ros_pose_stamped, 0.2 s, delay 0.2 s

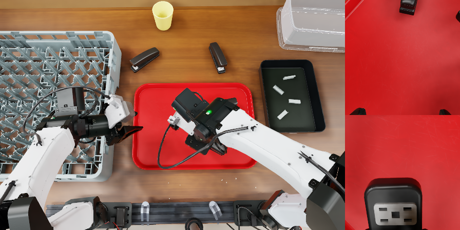R 214 -57 88, 5 0 -100, 84 -55 4, 29. L 258 135 126, 25 -80 -54, -93 -35 10, 46. Camera 64 30 785, 31 0 -95, -2 -100 0
right_pose: {position: {x: 0.2140, y: -0.0568, z: 0.0878}, orientation: {x: 0.879, y: 0.476, z: 0.025, w: 0.011}}
right_gripper: {position: 0.0292}
left_pose: {position: {x: 0.2582, y: 0.1345, z: 0.1262}, orientation: {x: 0.737, y: -0.478, z: 0.366, w: 0.306}}
left_gripper: {position: 0.0459}

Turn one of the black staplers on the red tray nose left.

right_pose: {position: {x: 0.2344, y: -0.0522, z: 0.0575}, orientation: {x: 0.765, y: 0.644, z: -0.009, w: 0.002}}
right_gripper: {position: 0.0000}
left_pose: {position: {x: 0.2635, y: 0.1256, z: 0.1307}, orientation: {x: 0.686, y: -0.531, z: 0.374, w: 0.328}}
left_gripper: {position: 0.0456}
